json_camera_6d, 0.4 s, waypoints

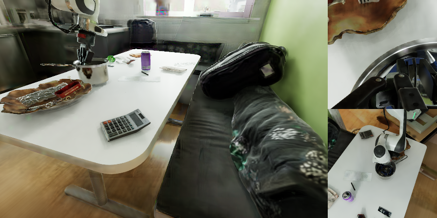R -401 -206 791, -20 96 21, -74 -29 61, 20. Camera 321, 3 -87 -50
{"arm": {"position": [-0.401, -0.206, 0.791], "rotation": [-0.642, 0.038, -0.766, -0.741, -0.289, 0.606], "gripper": 0.020}}

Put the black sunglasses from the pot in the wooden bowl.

{"arm": {"position": [-0.404, -0.182, 0.815], "rotation": [-0.631, 0.041, -0.775, -0.753, -0.273, 0.599], "gripper": 0.020}}
